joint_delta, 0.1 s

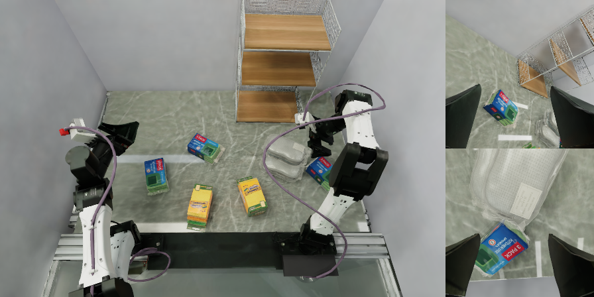R joints -16 107 96 -86 -29 -102, 330 -342 162, 4 50 -87, 100 -10 0, 85. L joints 16 39 35 2 26 -47, 295 296 311, 99 -14 -2, -8 -67 73, 85. Camera -170 0 974, 51 -1 -86, 0 -100 1

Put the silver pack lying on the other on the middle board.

R501498495504500502500
